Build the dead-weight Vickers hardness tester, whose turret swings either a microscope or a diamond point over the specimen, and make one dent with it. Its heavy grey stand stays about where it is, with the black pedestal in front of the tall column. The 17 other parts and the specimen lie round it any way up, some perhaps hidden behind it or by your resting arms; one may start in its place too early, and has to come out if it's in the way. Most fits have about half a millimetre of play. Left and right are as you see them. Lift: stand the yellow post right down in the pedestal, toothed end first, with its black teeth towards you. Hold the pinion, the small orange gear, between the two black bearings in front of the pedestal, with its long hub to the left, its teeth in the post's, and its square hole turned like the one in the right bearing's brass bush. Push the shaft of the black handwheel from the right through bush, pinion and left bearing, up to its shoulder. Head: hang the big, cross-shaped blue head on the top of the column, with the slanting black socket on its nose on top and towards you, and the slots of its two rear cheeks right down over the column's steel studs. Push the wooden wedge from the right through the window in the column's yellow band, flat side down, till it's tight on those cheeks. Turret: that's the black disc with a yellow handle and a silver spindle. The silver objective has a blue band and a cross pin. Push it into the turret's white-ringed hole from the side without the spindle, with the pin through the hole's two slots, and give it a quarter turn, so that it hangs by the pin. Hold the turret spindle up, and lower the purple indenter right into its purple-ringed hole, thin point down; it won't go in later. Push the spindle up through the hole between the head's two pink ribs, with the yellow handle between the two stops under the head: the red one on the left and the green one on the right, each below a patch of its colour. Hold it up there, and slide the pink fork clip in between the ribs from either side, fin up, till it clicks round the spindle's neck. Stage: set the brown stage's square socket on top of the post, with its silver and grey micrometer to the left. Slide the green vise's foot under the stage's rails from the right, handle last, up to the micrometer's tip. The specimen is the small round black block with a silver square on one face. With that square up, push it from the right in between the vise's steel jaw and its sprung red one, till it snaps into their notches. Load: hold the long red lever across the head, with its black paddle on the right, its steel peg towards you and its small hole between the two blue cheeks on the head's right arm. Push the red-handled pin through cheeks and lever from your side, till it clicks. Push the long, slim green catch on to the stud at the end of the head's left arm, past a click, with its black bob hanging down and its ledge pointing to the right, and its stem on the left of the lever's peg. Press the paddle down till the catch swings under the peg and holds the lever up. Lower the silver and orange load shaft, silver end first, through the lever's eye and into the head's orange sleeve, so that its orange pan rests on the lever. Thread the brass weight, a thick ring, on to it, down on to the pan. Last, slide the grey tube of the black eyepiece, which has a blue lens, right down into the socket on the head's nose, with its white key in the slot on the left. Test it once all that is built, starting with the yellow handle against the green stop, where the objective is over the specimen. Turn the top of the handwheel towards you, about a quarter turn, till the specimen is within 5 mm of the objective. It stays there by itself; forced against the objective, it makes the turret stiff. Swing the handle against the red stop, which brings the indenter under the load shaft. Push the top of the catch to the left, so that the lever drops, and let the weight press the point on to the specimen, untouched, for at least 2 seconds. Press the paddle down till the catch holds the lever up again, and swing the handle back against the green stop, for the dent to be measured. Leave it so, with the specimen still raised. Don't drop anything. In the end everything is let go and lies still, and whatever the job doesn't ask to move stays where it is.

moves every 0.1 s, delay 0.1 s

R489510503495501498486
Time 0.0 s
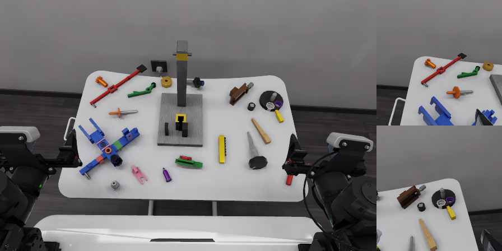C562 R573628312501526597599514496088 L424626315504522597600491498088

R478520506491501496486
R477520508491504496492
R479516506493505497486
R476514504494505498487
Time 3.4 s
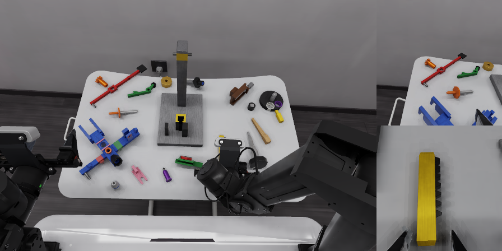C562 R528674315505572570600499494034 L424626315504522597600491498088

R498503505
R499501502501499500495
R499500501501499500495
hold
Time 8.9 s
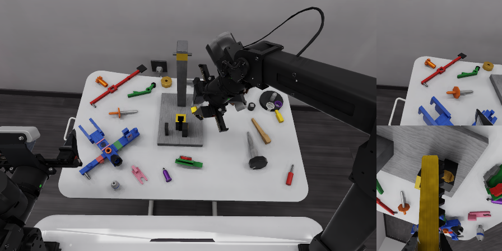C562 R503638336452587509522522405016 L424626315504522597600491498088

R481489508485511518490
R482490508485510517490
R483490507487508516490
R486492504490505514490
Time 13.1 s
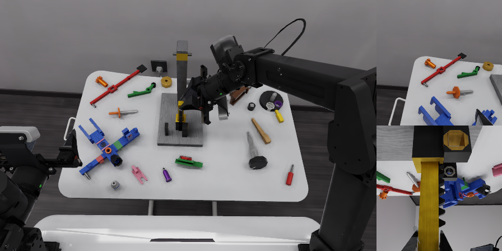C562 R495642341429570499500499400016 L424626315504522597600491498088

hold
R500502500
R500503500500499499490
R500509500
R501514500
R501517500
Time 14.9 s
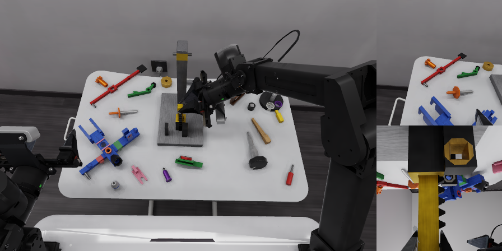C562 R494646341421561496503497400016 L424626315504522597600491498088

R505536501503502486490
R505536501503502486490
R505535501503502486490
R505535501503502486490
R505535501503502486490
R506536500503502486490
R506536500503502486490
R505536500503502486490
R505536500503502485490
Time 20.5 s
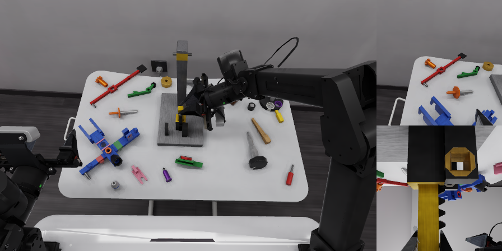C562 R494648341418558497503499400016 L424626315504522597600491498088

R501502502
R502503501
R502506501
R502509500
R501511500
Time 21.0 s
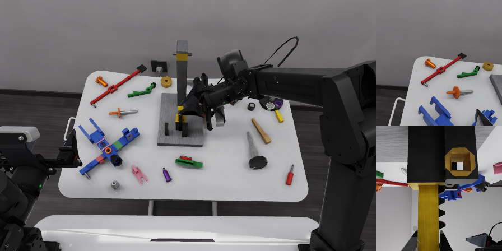C562 R494648341418558497503498400016 L424626315504522597600491498088

R501513500
R501513500499501497490
R501512500500501496490
R501513500500502496490
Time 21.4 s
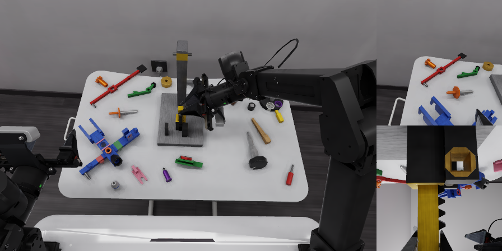C562 R494648341417555496503498400016 L424626315504522597600491498088

R501513500500502495490
R502513500500502495490
R502513500500501495490
R502513500500501495490
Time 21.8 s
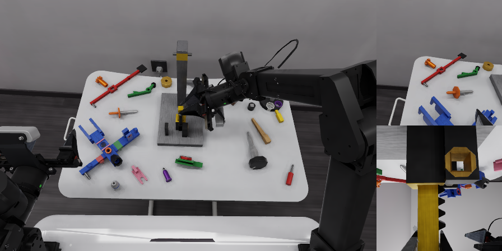C562 R494648341416554496503498400016 L424626315504522597600491498088

R501513500500502495490
R501513500500502495490
R502512500500502495490
R502513500500501495490
R501513500500501494490
R501513500500502494490
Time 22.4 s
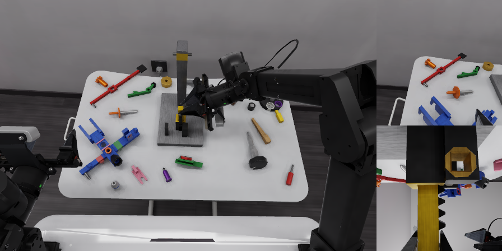C562 R494648341416554496503498400016 L424626315504522597600491498088

R502513500500502495490
R502513500500502495490
R501510500500502495490
R501508500500501496490
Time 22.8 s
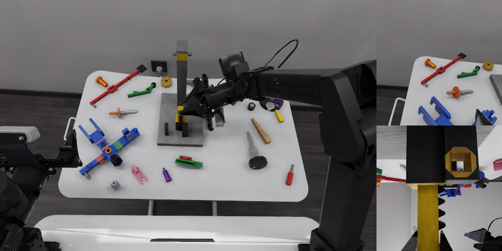C562 R494648341416554496503498400016 L424626315504522597600491498088

R501507500500501496490
R501505500500501497490
R501503500500501497490
R501501500
R501499500499501498490
R501497500
R502500500
R503502500
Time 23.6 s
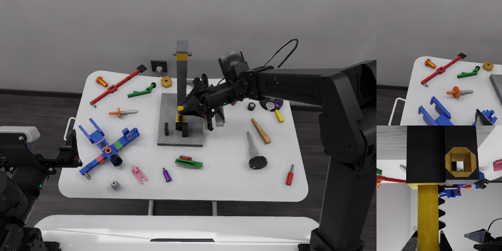C562 R494648341417555496504498400016 L424626315504522597600491498088

R502502499
R501502498
R500502499
R499503499
R499503501
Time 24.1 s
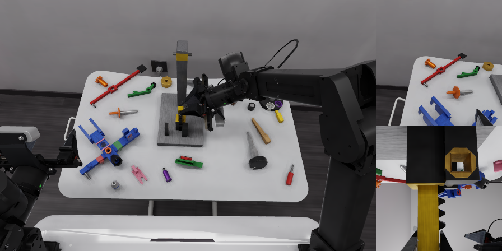C562 R494648341417555496503498400016 L424626315504522597600491498088

R499503502
R501503502
R502503502
R502503501
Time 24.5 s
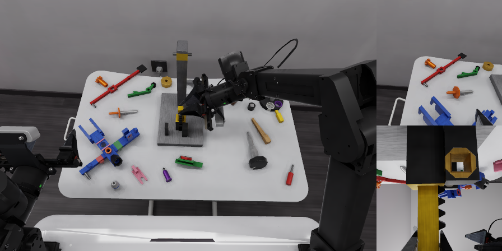C562 R494648341417555496503498400016 L424626315504522597600491498088

R503504500
R503507500
R502509500
R501512500
R501515500
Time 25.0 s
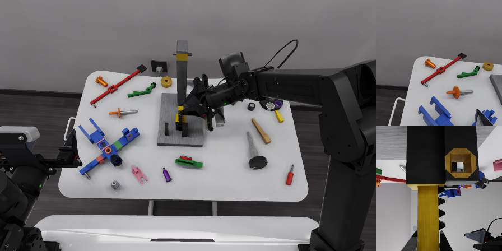C562 R494648341416554496504498400016 L424626315504522597600491498088

R501514500499501497490
R501513500500502496490
R501513500500502495490
R501513500500502495490
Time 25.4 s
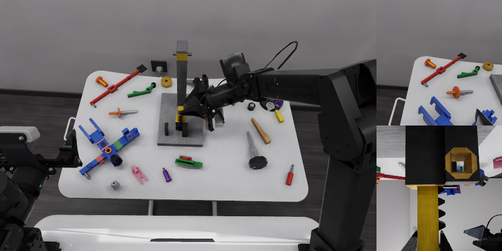C562 R494648341414552495504498400016 L424626315504522597600491498088

R501514500500502495490
R501514500500502495490
R501513500500502495490
R501513500500502494490
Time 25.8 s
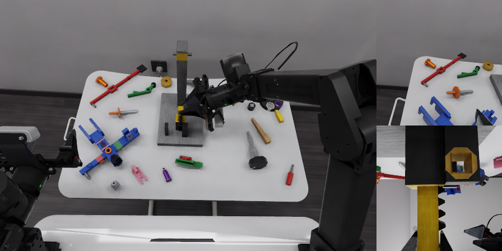C562 R494648341414551496504498400016 L424626315504522597600491498088

R501514500500502494490
R502513500500502494490
R501513500500502494490
R501514500500502494490
R502514500500502494490
R501511500500502495490
R501509500500502495490
R501507500500501496490
R501505500500501497490
R501503500500501497490
R501501500
R501499500499501498490
R501498500
R501500499
R502502498
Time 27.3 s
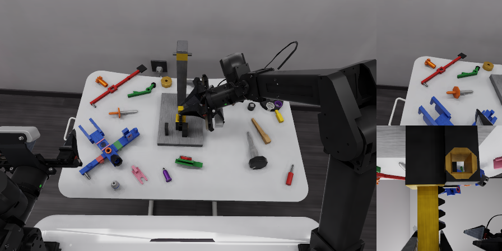C562 R494648341415552495504498400016 L424626315504522597600491498088

R501502498
R499502498
R499503500499501499490
R499503501
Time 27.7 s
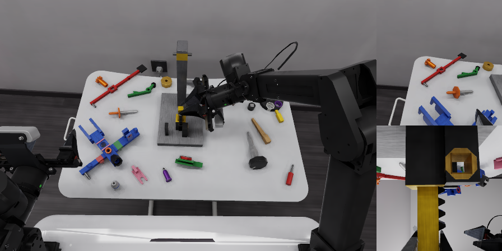C562 R494648341415552496504498400016 L424626315504522597600491498088

R500502502
R501502502
R502503501
R503503500
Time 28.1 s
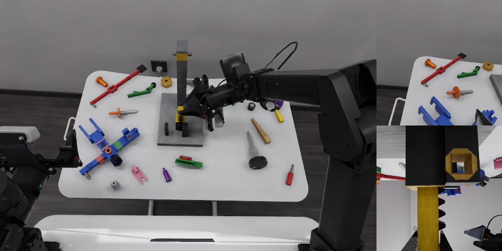C562 R494648341415552496504498400016 L424626315504522597600491498088

R502503499
R501504498
R501507499
R501510499
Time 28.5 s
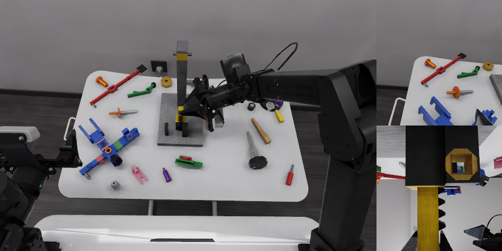C562 R494648341414551496504498400016 L424626315504522597600491498088

R501512500
R501514500499501497490
R501514500499501497490
R501514500499502496490
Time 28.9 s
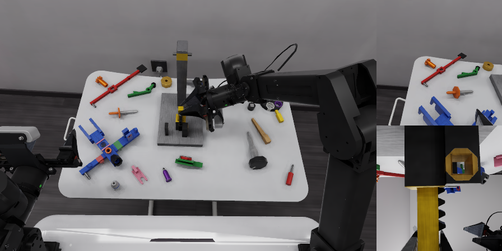C562 R494648341413548495504498400016 L424626315504522597600491498088

R501514500500502495490
R501514500500502494490
R501514500500502494490
R501514500500502494490
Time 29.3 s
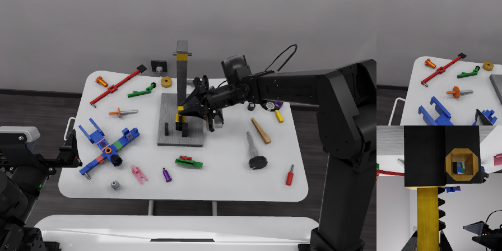C562 R494648341412548495505498400016 L424626315504522597600491498088

R501514500500502494490
R501514500499502494490
R501514500500502494490
R501514500500502494490
R501514500500502494490
R501514500500502494490
R501514500500502494490
R500507499500501496490
R500501499500500498490
R500502498
R500503498
R500503499
R500503499
R500503499
R500503499
R500503498
R500502498
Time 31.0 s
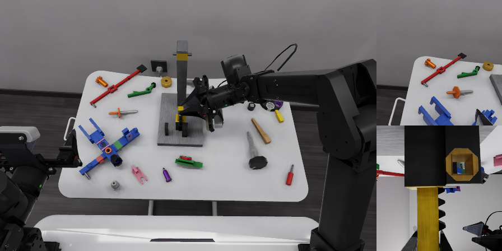C562 R494648341413549495505498400016 L424626315504522597600491498088

R500502499
R500502499
R500502499
R500502499
R500502499
R500502499
hold
R500502499
R501503499498501499490
R502505499
R503506499498502498490
R503507499498502498490
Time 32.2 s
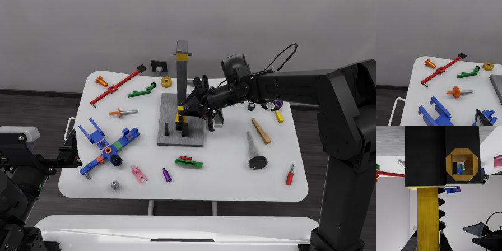C562 R494648341413549495505498400016 L424626315504522597600491498088

R503510499498502498490
R503513499498502498490
R503516499498501498490
R503517499498501498490
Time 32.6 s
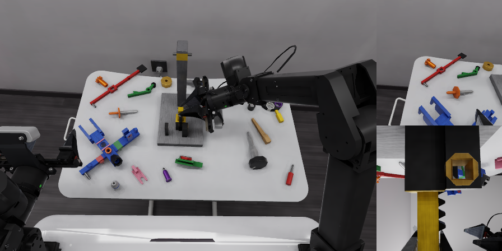C562 R494649341413549496504499400016 L424626315504522597600491498088

R503518500498501498490
R502520500498501497490
R503521500498502496490
R503523500499502495490
